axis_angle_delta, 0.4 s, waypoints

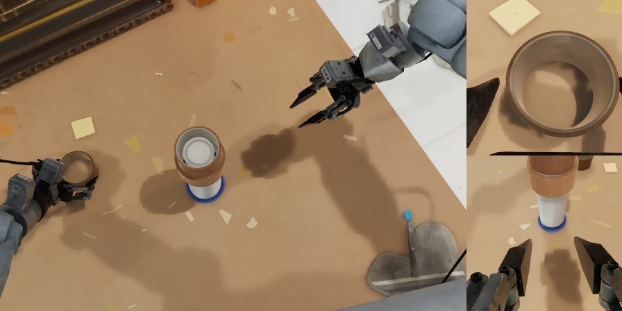R 453 -146 269, -10 74 -67, 99 14 0, 42. L 535 333 26, 57 -42 -70, -60 -80 0, 101. Camera 112 67 1190, 30 -7 -95, -24 -97 0

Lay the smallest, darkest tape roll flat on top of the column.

right position: 0.0 0.0 0.0; rotation: 0.36 0.10 0.93 0.6; gripper: 4.2
left position: -0.1 -0.1 0.0; rotation: -0.72 -0.27 -0.64 0.5; gripper: 6.1
